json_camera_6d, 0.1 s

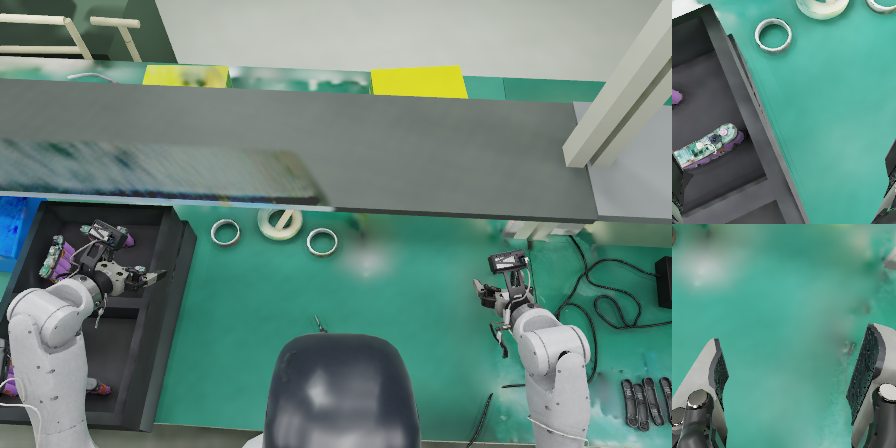R 348 123 1084, -15 -42 90, 98 -18 8, 78. L -428 77 1076, 35 -37 86, 89 40 -19, 121. Camera 1376, 0 -47 -88
{"right": {"position": [0.348, 0.123, 1.084], "rotation": [-0.128, -0.891, -0.435, 0.980, -0.181, 0.083], "gripper": 0.078}, "left": {"position": [-0.428, 0.077, 1.076], "rotation": [0.279, -0.838, -0.468, 0.894, 0.404, -0.191], "gripper": 0.121}}

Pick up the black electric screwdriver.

{"right": {"position": [0.308, 0.150, 1.109], "rotation": [-0.186, -0.920, -0.345, 0.970, -0.228, 0.086], "gripper": 0.066}, "left": {"position": [-0.428, 0.077, 1.076], "rotation": [0.279, -0.838, -0.468, 0.894, 0.404, -0.191], "gripper": 0.121}}
